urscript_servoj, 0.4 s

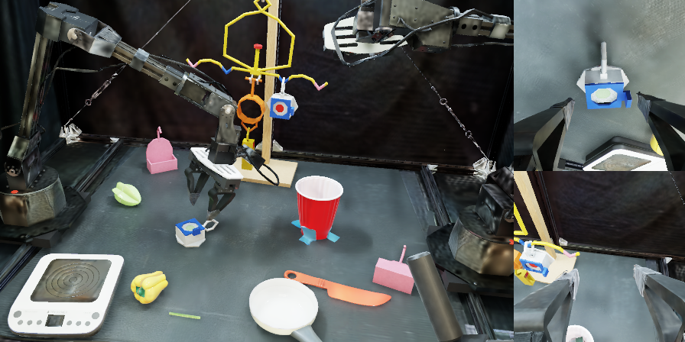R joints 9 -17 11 -63 96 83, 145 -182 385, 89 9 -45, 14 -99 8, 54. L joints 10 19 10 -8 73 -30, 27 103 65, -17 19 -97, -74 -67 0, 62. Camera -808 -98 618, 88 9 -47, 12 -99 4
servoj([0.1565, -0.3018, 0.2006, -1.1038, 1.6711, 1.4404]) # right
rq_move(37) # right
servoj([0.1669, 0.3362, 0.1701, -0.1425, 1.2684, -0.5292]) # left
rq_move(4) # left

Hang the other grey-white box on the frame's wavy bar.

rq_move(39) # right
servoj([0.1515, 0.3680, 0.2190, -0.1487, 1.1928, -0.5217]) # left
rq_move(0) # left
